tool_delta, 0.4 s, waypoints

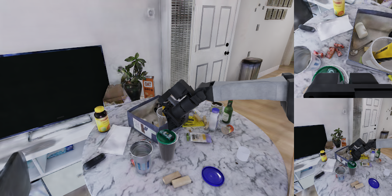R 89 426 545, -56 75 35, 52 -1 86, 1. Camera 572, -2 43 90, 100 6 0

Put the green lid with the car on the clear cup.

R500499504502502500499
